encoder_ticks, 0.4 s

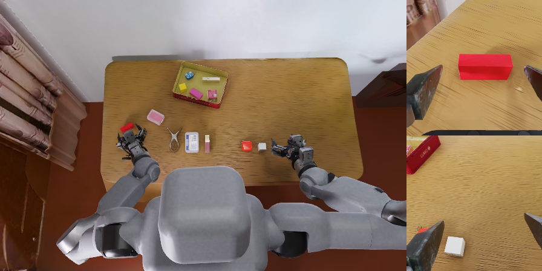R joints -34 -8 -52 128 77 12 24, 376 -333 153, 75 15 -65, 20 -98 0, 87. L joints 65 -52 8 -101 -51 -2 -62, 468 345 33, 76 43 -49, 49 -87 0, 88. Camera -11 1 1405, 31 0 -95, -2 -100 0
1663,1952,1460,3503,2929,2179,2321,87,2789,1452,2135,897,1466,2020,1344,88

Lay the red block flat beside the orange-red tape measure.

1663,1952,1460,3503,2929,2179,2321,88,2780,1448,2136,920,1465,2015,1362,47
